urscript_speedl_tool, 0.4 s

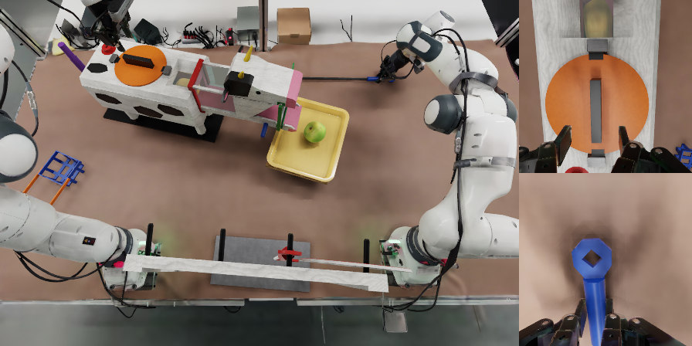R 555 1024 868, -34 94 0, -3 -1 -100, 21. L -434 606 666, 0 100 0, -25 0 -97, 51. Camera 1040, -2 94 35, 100 2 0

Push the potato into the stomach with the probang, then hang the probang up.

speedl(in_tool([-0.030, 0.028, -0.136, 0.00, 0.00, 0.00]), a=5) # right
rq_move(255) # right
speedl(in_tool([0.000, 0.000, 0.000, 0.00, 0.00, 0.00]), a=5) # left
rq_move(102) # left
